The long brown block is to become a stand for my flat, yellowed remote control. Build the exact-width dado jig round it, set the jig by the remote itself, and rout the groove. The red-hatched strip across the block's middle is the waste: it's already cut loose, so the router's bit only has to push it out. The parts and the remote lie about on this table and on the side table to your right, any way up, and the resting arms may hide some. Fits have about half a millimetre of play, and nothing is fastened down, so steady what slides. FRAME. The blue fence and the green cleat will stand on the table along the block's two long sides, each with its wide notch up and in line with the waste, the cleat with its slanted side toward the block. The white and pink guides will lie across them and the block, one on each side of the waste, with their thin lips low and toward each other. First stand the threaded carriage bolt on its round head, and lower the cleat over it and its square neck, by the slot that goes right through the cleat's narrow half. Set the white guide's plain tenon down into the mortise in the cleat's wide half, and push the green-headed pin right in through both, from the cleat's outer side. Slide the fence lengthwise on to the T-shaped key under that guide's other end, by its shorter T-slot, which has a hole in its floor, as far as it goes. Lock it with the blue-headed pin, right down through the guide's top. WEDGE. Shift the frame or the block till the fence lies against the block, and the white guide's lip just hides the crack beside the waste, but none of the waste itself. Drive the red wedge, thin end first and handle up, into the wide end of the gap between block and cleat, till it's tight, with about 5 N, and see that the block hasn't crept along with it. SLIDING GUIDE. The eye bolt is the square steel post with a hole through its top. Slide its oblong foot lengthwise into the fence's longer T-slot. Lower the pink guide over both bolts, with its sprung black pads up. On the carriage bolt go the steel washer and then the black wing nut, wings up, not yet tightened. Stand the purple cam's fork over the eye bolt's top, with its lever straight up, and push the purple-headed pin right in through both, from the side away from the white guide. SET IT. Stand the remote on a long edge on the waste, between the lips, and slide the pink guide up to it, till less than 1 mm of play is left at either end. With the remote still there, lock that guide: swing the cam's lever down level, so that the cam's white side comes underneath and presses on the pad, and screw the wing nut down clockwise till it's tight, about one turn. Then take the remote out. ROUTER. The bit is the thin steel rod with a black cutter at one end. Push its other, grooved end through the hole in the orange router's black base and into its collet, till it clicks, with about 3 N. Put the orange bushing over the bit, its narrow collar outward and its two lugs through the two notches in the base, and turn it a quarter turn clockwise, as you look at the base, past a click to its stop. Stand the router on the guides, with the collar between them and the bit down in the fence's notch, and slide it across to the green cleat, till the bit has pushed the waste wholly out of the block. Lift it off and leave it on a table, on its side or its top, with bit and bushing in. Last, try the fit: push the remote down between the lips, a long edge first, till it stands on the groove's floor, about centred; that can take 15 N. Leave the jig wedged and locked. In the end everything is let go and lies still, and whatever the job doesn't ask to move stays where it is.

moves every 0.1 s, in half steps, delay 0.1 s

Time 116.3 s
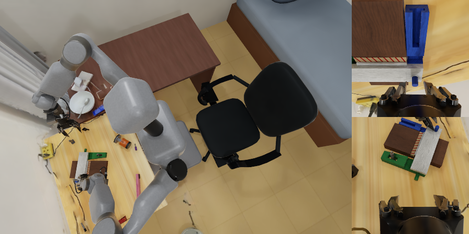C573 R346766301508592462408492462074e404648372 L351787230430571499501500400036e454670187

L569464476494520490500
L582468450493526488500
L590474438493530488500
L592480424491528487500
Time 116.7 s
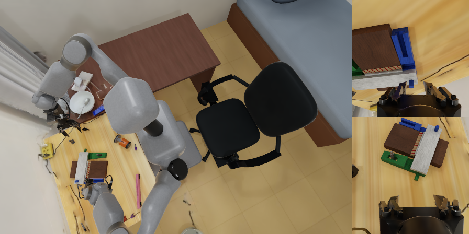C573 R346766301508592462408492462074e404648372 L368780223437577509481496402036e473661182

L591484426491530487500
L590488423491530487500
L588492421492528485500
L583492417492528485500
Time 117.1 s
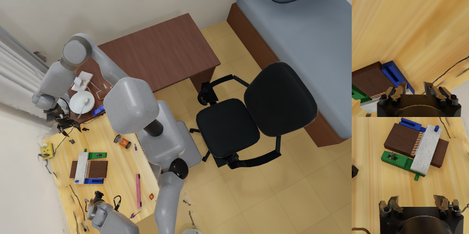C573 R346766301508592462408492462074e404648372 L387778209450585518456494410036e493657178

L582492415491530487500
L582494415491530487500
L583496417491530487500
L582502415491530487500
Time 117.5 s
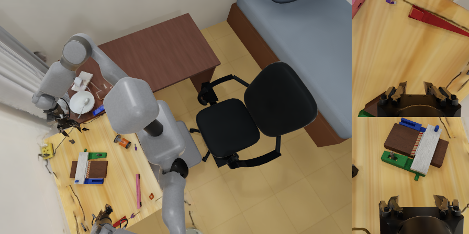C573 R346766301508592462408492462074e404648372 L403777195463590523437494422036e504655179

L584506415491530487500
L583514417490534485500
L582522421488536484500
L557538445491528487500
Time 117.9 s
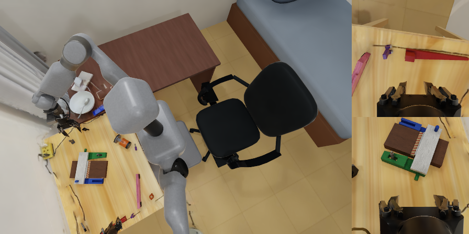C573 R346766301508592462408492462074e404648372 L421779179478595525419497442036e507654180

L537550471495522488500
L519534491498512493500
L502510499
hold
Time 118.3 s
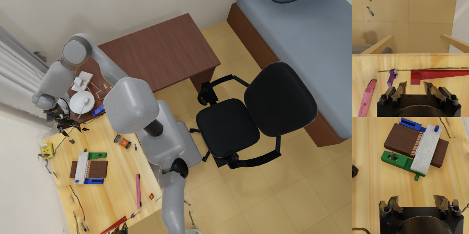C573 R346766301508592462408492462074e404648372 L428786173488596523412500453036e502655179

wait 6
L496520507
L492538512499500498500
L498540514
L500532515
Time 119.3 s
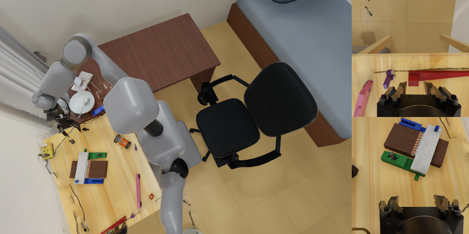C573 R346766301508592462408492462074e404648372 L426790174488597522412500453036e499656178

L501530511
L501530511
L502522509
L502514507
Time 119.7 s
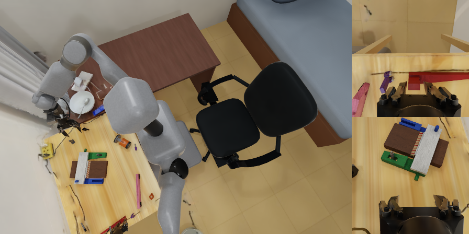C573 R346766301508592462408492462074e404648372 L426796176488597523412500453036e496658177

L501506504
L501504502
L501502502
hold
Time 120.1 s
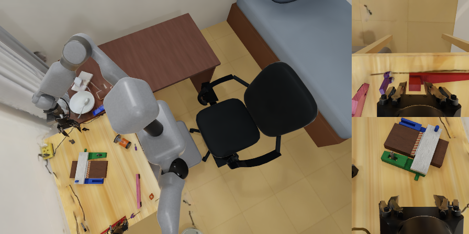C573 R346766301508592462408492462074e404648372 L426797176488597523412500453036e495659176

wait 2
L501500502500500500463
L501500502500500500463
L502500501500502500475
L502500501500500500477
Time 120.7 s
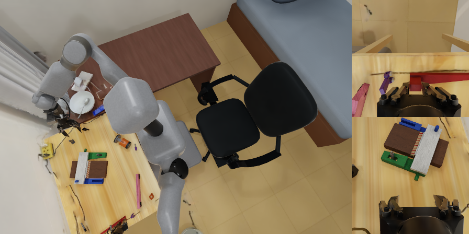C573 R346766301508592462408492462074e404648372 L426797177488597523411500453024e495659176

L500500500500500500477
L500500500500500500477
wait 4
L500488500
L499476502
L498456508500502500490
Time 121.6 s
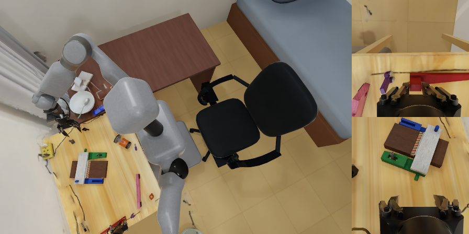C573 R346766301508592462408492462074e404648372 L426796177488597523411500453024e495658177

L498444514500504500490
L487446548499510502490
L479452581500514500490
L474464609500516500490
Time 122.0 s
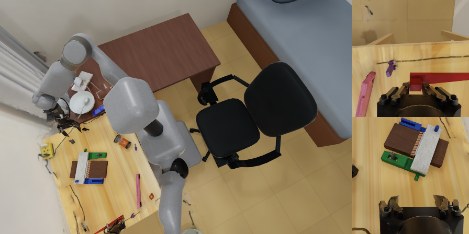C573 R346766301508592462408492462074e404648372 L424785186490597523409500459024e496651182

L470474616500516500490
L474482622500518500490
L473486621500518500490
L474492624501518498490
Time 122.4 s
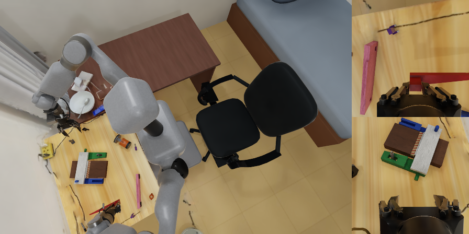C573 R346766301508592462408492462074e404648372 L418781206492597524405500467024e490646188

L474496622500518500490
L474498622502516501490e444494530
L476500622502516499490
R503508468502504499500 L474504622501518498490
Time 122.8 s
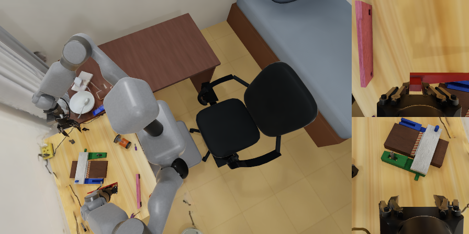C573 R346766301508592462408492462074e403648370 L411780233495597525402500479024e477643197

R504518433502510499500 L473506621500518500490
R508522403507516498500 L471510619500516500490
R514524392510522494500 L469514618500516500490
R514522383511524497500 L474526601500516500490e427538515
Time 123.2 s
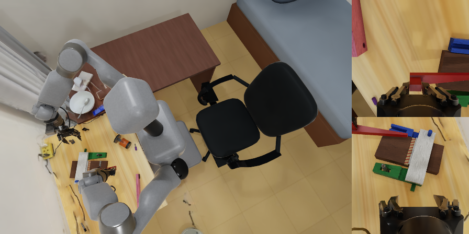C573 R347769286506593465404495472074e400648361 L406781255498597525401500489024e464644204

R511522385511526497500 L479534583500514500490e433550496
R512534389511526497500 L487532553504508501490
R507546394511526497500 L494528528502506501490
R506554427507518496500 L498516508
